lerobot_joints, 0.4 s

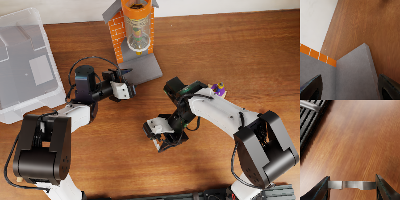R joints 28 102 63 -59 -44 -84, 186 -11 87, -43 57 -70, 89 39 -23, 48. L joints -9 108 49 31 46 68, 421 63 103, 48 -81 -34, -73 -16 -67, 60. Camera 23 29 893, 37 -3 -93, -8 -100 0
{"right_j1.pos": 28.1, "right_j2.pos": 102.2, "right_j3.pos": 62.7, "right_j4.pos": -59.1, "right_j5.pos": -44.4, "right_j6.pos": -83.9, "right_grip.pos": 48, "left_j1.pos": -9.2, "left_j2.pos": 107.5, "left_j3.pos": 48.5, "left_j4.pos": 30.7, "left_j5.pos": 46.2, "left_j6.pos": 68.5, "left_grip.pos": 60}

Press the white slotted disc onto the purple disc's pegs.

{"right_j1.pos": 23.4, "right_j2.pos": 101.0, "right_j3.pos": 69.6, "right_j4.pos": -65.1, "right_j5.pos": -44.3, "right_j6.pos": -64.4, "right_grip.pos": 37, "left_j1.pos": -9.2, "left_j2.pos": 107.5, "left_j3.pos": 48.5, "left_j4.pos": 30.7, "left_j5.pos": 46.2, "left_j6.pos": 68.5, "left_grip.pos": 60}
